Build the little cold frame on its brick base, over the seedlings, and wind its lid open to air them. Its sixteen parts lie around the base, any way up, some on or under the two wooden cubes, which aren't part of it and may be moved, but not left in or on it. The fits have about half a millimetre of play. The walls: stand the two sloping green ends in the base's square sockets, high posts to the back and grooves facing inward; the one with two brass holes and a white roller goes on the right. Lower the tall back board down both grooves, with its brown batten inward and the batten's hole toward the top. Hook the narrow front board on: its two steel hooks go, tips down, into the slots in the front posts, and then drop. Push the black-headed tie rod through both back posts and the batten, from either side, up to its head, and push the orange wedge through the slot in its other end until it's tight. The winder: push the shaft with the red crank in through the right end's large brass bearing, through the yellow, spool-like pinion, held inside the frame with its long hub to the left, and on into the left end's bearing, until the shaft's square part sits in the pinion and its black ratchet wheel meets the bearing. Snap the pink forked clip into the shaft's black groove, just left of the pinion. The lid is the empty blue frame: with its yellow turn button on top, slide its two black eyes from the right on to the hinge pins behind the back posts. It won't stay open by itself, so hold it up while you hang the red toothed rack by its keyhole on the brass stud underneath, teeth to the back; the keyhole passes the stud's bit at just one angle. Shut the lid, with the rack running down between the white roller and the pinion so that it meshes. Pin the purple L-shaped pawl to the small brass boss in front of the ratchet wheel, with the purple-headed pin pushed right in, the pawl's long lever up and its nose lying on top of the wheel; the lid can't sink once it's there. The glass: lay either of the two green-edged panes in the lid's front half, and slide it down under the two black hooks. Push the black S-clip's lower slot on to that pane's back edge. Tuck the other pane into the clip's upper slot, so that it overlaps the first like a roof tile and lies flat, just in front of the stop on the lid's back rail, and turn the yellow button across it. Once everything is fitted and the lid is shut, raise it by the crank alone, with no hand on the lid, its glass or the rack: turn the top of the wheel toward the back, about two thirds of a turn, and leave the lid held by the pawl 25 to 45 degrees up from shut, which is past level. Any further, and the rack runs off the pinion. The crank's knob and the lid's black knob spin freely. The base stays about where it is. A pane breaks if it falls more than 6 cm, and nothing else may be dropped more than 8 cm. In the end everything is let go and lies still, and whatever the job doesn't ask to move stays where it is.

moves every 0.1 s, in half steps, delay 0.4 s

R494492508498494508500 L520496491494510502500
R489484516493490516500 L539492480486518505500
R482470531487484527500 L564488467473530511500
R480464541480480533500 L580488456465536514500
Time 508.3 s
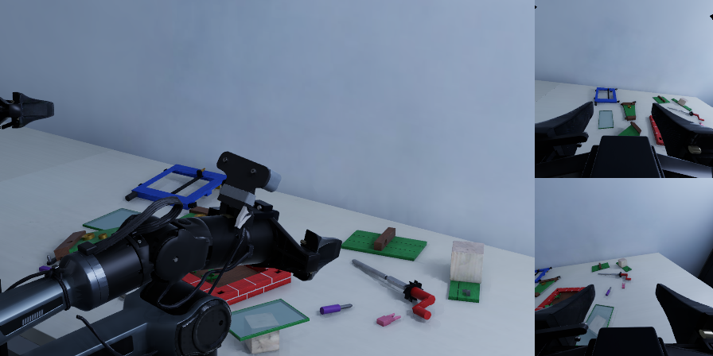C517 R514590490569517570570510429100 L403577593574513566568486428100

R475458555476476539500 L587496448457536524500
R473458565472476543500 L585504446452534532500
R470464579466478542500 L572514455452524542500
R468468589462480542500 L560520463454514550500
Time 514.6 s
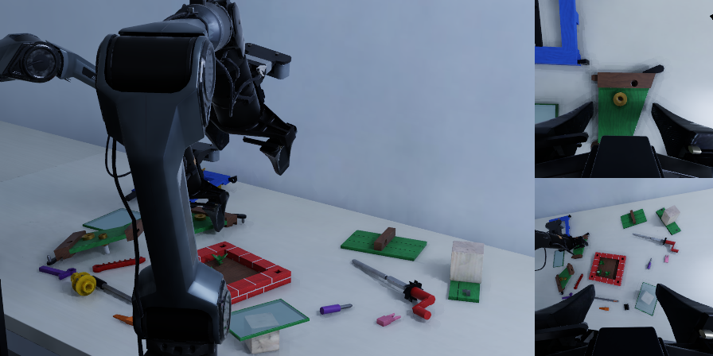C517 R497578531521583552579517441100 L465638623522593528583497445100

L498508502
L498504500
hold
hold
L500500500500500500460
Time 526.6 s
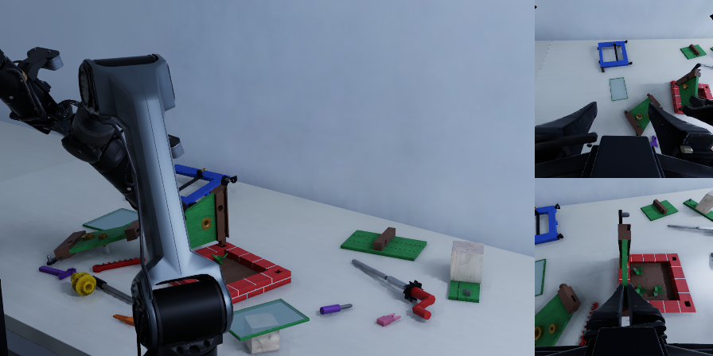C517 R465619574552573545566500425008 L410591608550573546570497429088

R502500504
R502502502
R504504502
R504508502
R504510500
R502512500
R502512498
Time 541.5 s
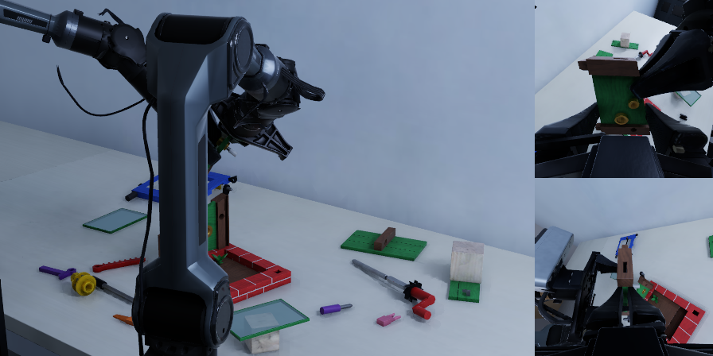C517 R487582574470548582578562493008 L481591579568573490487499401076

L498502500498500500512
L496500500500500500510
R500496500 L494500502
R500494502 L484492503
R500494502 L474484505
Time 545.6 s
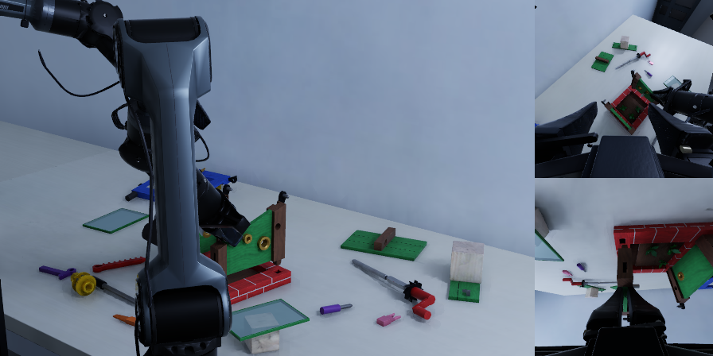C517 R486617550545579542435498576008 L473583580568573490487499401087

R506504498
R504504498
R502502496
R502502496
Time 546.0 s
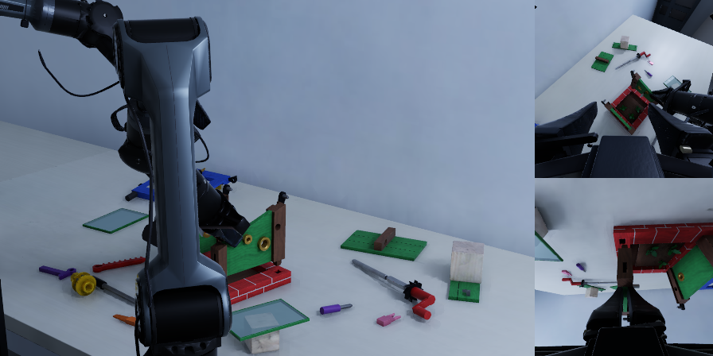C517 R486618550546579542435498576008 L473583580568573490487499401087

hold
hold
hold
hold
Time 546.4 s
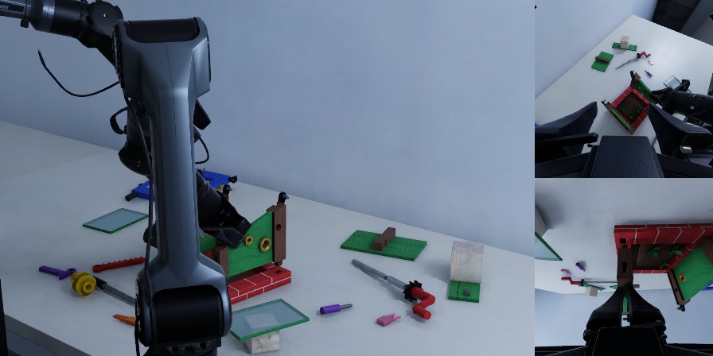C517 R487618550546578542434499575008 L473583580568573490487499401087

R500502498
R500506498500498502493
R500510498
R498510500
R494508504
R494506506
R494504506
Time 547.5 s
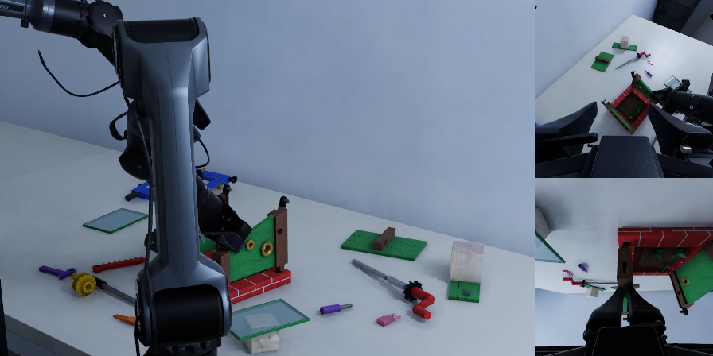C517 R487620549547578541434501575008 L473583580568573490487499401087

hold
hold
hold
hold
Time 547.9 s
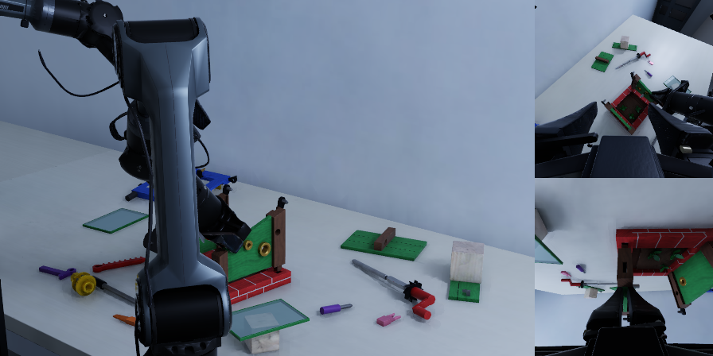C517 R487620549546578542433499574008 L473583580568573490487499401087

hold
R500500498
R500502498
R500504498
R500506500
R500508500
R498510500
R498510500500502502493
R498508500
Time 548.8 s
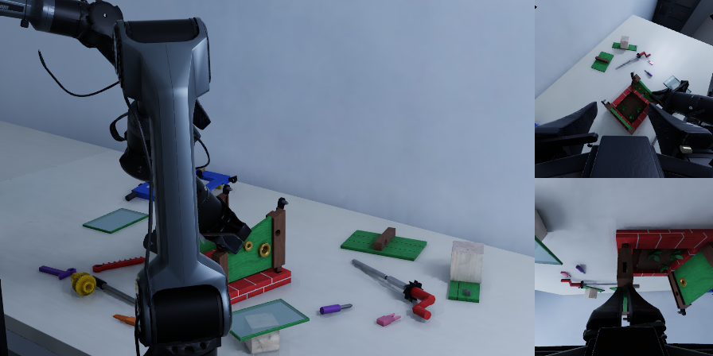C517 R487620549546578542433499574008 L473583580568573490487499401087

R500504500
hold
hold
hold
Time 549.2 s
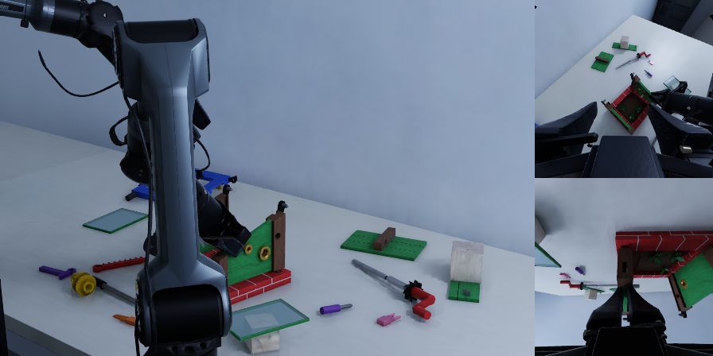C517 R487621549546578542433499574008 L473583580568573490487499401087

R498506498
R498508498
R498512498
R498512498
R498510498
R498506498
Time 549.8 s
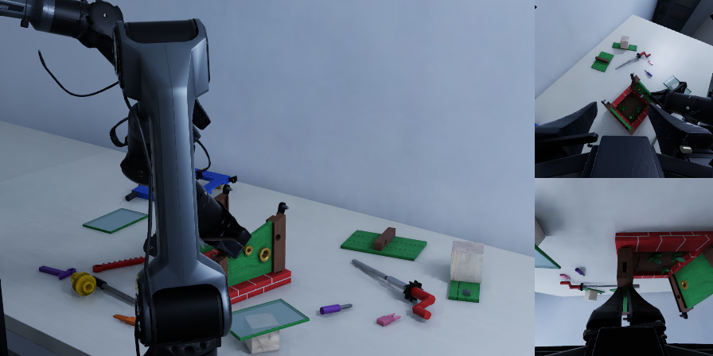C517 R487622549546579542434499575008 L473583580568573490487499401087

R498504498
R498504498
R498504498
R498504498
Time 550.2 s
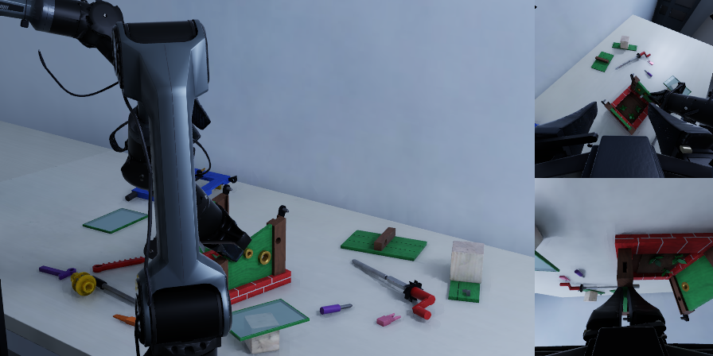C517 R487623549546579542434499575008 L473583580568573490487499401087

R498504498
R498504498
R498504498
R498504498
R498504498498500500514
R500502498498500500512
R500500498498500500509
R498498498
R492488494
R489478487
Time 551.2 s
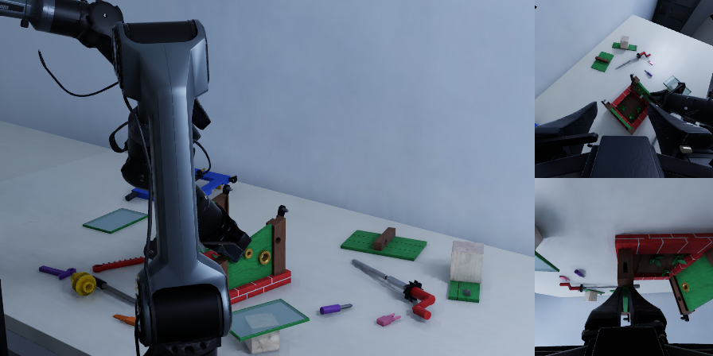C517 R487623549546579542434499575010 L473583580568573490487499401087

R483456483502502500500
R477438479506504502500
R489410487516510507500
R502390498523516511500
R519366519535528518531
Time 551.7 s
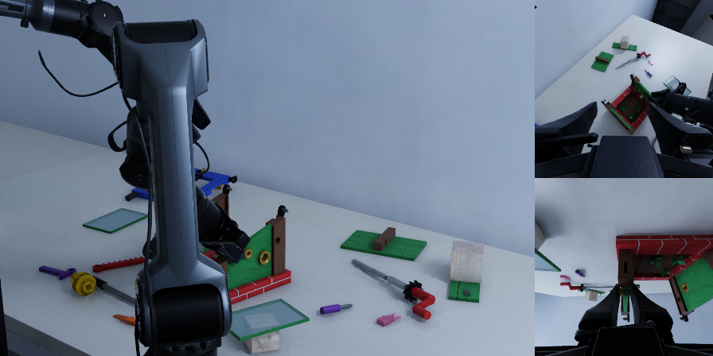C517 R486623549546579541433500575019 L473583580568573490487499401087

R532348534543536524531
R552340541549546532517
R562338541550552538500
R572348541552558547500
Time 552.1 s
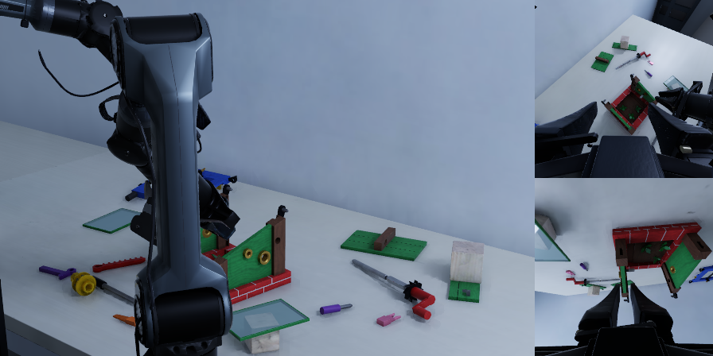C517 R483610547544577546437490577026 L473583580568573490487499401087

R576356542553562555500
R580378546555566563500
R580396550555566567500
R579438562553566573500
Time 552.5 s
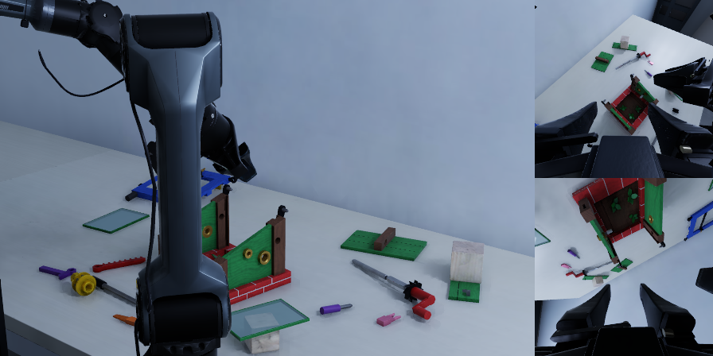C517 R491586556544571555461460583049 L473583580568573490487499401087

R577470572552564577500
R576506580550562578500
R576528588550562578500
R576554590548562576500
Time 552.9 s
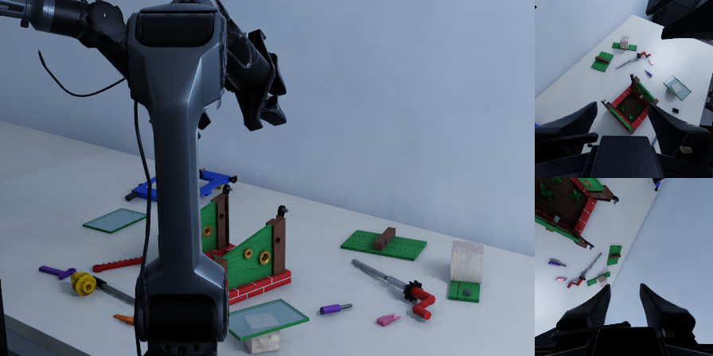C517 R505567564543568559509431572049 L473583580568573490487499401087

R576572588546562576500
R572588580543560572500
R573596572541558568500
R569604559537556562500
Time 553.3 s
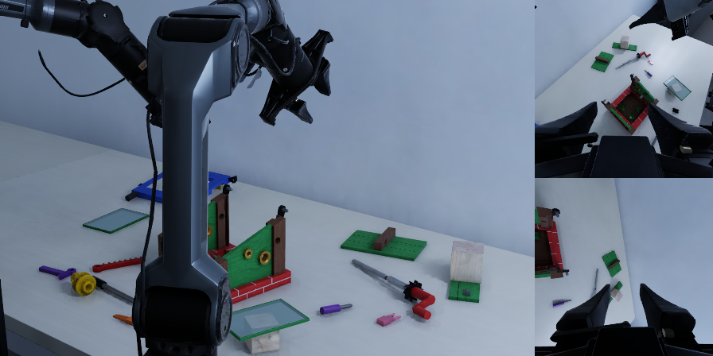C517 R520571576537570561561432542049 L473583580568573490487499401087

R568608551533556558500
R562612541530554551500
R558616533526552547500
R551602524520544537500
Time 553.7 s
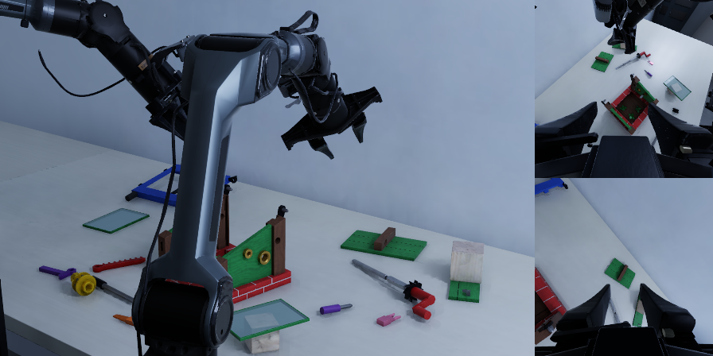C517 R533592587531573562591458504049 L473583580568573490487499401087

R545590520517536531500
R533556518513526519500
R525530515511518513500
R517500515512510505500
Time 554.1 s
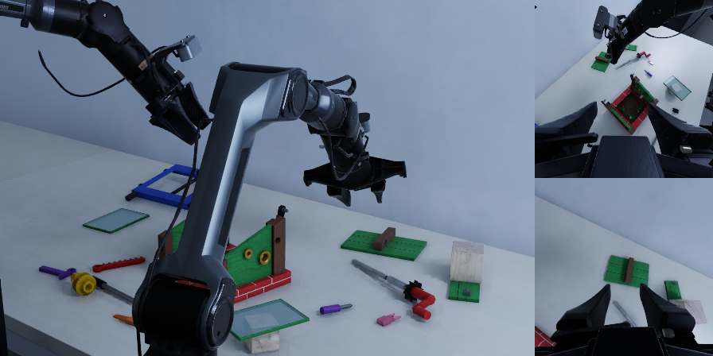C517 R542617591528575559595486472049 L473583580568573490487499401087

R515480517512504501500
R513472515510504498500
R511470515510502498500
R511472513508502496500
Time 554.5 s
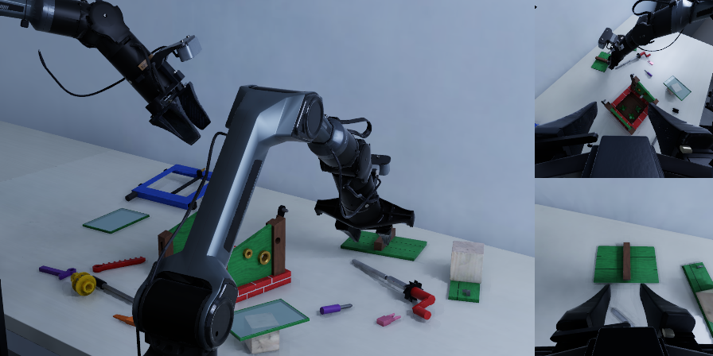C517 R546632590527578556591498459049 L473583580568573490487499401087

R509472512508500496500
R510476510506500498500
R506482506
R504488504
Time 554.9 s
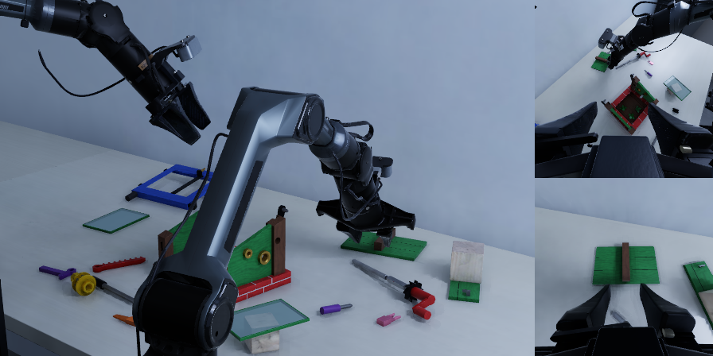C517 R546632591528577557590499457049 L473583580568573490487499401087

R500494500
R500494500
R498496500
R500496500
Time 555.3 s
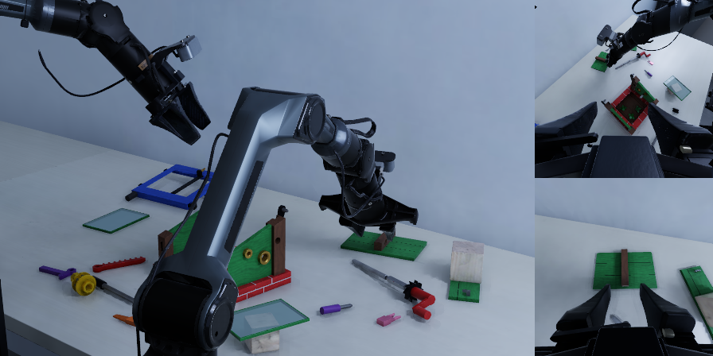C517 R548630592528575559590500457049 L473583580568573490487499401087

hold
hold
hold
hold
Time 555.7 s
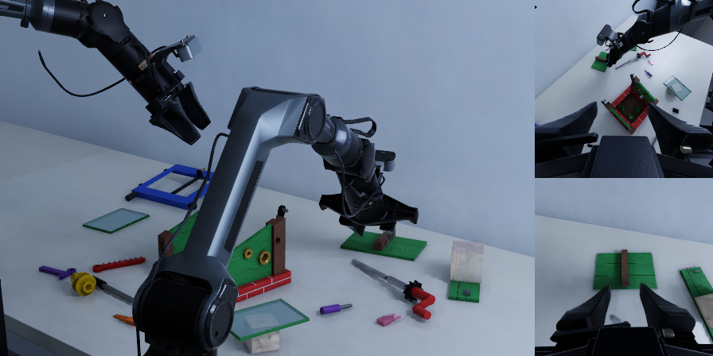C517 R548630593528575559590500457049 L473583580568573490487499401087

hold
R502506504
R504512508
R509524518
R511540523
R509550520
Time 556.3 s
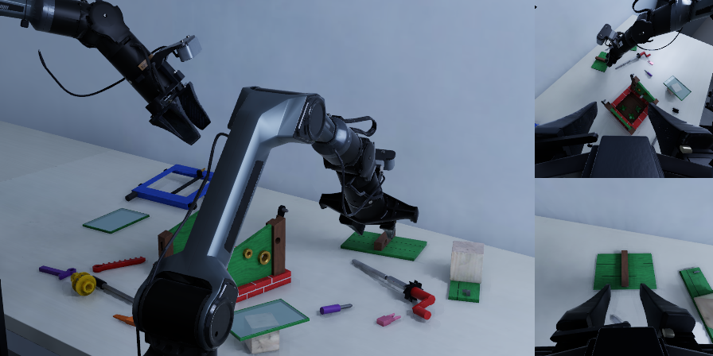C517 R548629593528575560590500457049 L473583580568573490487499401087

R507548514
R506540510
R504532506
R502524502
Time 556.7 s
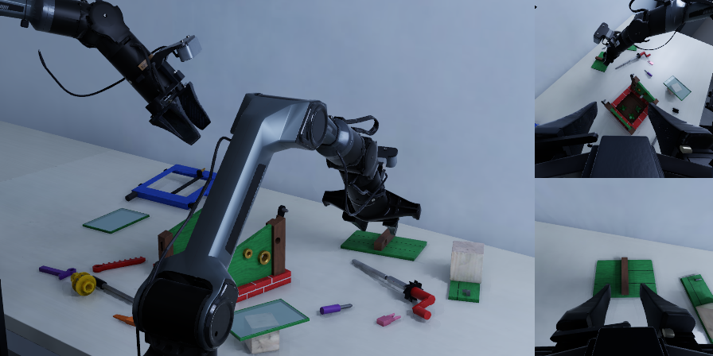C517 R549630596529574561590500457049 L473583580568573490487499401087

R500522498
R500520496
R500520496
R500520496
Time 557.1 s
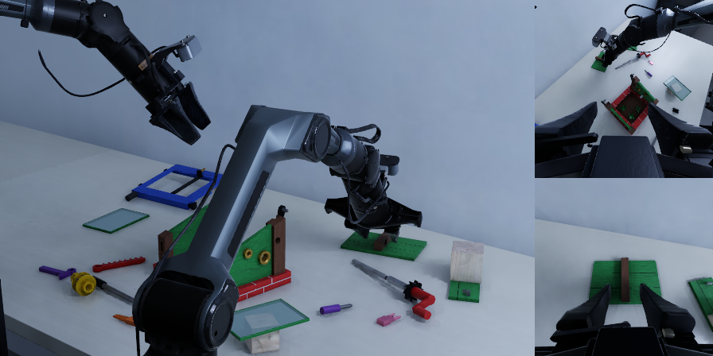C517 R550633599529574561590500457049 L473583580568573490487499401087

R498516498
R498510498
hold
hold
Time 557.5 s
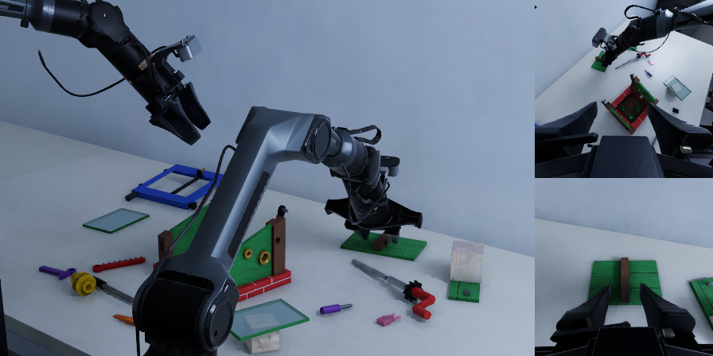C517 R550634599528575560590500457049 L473583580568573490487499401087

hold
R500500500502500500460
R500500500502500500460
R500500500502500500466
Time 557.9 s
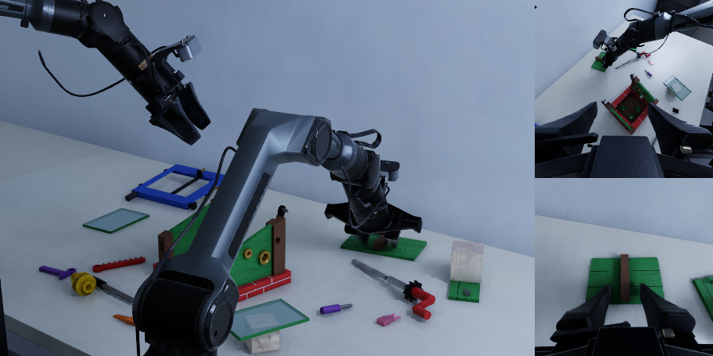C517 R550636598528575560590500457049 L473583580568573490487499401087

R500498500502500500486
R500498500502500500487
R500500500502500500487
R500492500500500500487 L496514504496502502513
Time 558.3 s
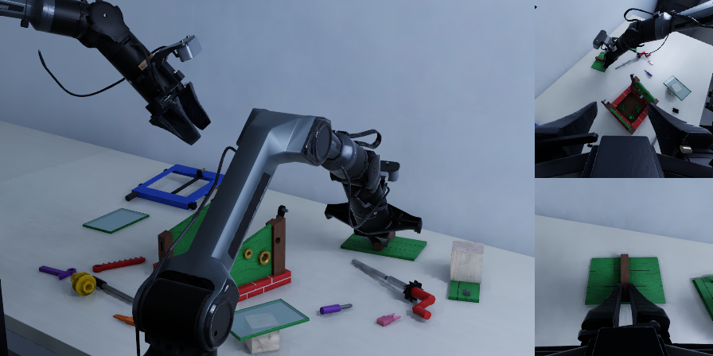C517 R550636598528575559590500457014 L473583580568573490487499401087

R500486500 L492532508490502504513
R500468498 L481572519476504507507
R498452498 L473606525464506508500
R490422500500496496490 L462634538452502502500
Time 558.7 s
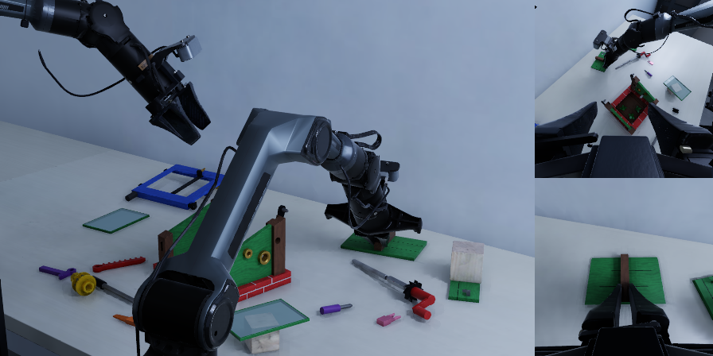C517 R550636598528575560590500457014 L473583580568573490487499401090

R484396501502492490490 L456644548442500491500
R466374500499478478490 L457628560445490479500
R448366496494466468490 L461606568449482470500
R422372490484448451490 L473568559465480470500
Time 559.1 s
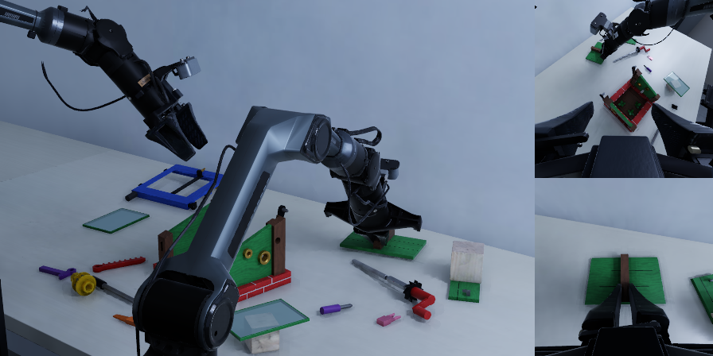C517 R550634597527576559590500457014 L471594584566573480486486402099

R405380485477438441490 L482540547477482473500
R397394479471430433490 L491514524489490481500
R395404473465426428490 L498500504494498490500
R401418467464426424490 L498496494496500494500
